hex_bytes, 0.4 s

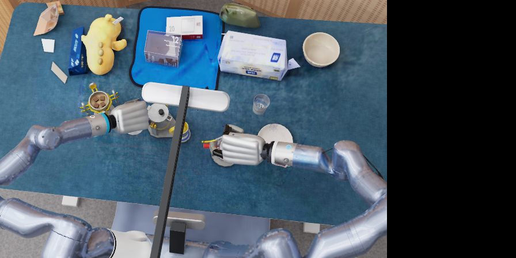R 110 1233 391, -3 93 37, -99 0 -10, 102, tips -21 68 139, -27 163 136, -27 82 75, -44 82 67, -61 88 57. L -179 1347 481, -2 99 -16, 97 6 25, 13, tips 28 97 108, 58 117 132, 54 83 87, 90 89 99, 80 91 59. Camera 1505, 0 95 32, 100 0 0

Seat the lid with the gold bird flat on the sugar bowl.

8008008008008008000468008008008008008008008008008008008008008008009AD6D16DE7D47FF6FDFFF800800800800800800800800800800800800800800800
